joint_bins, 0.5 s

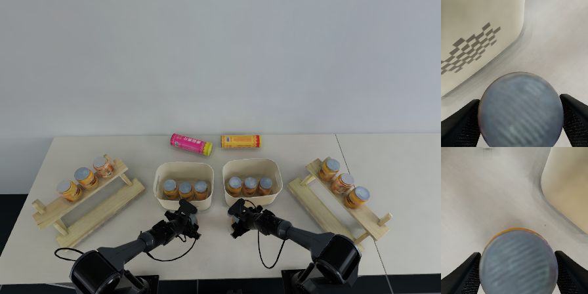R joints 43 88 -37 1 18 -2, 233 -86 83, 32 30 -90, 68 -73 0, 63. L joints -39 83 -27 9 8 -4, 234 122 81, 39 -28 -87, -61 -79 -1, 63. Camera -84 21 1085, 57 -3 -82, -4 -100 1

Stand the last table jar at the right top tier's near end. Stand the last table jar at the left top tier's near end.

128 121 125 128 138 130 52 130 120 124 123 141 133 53
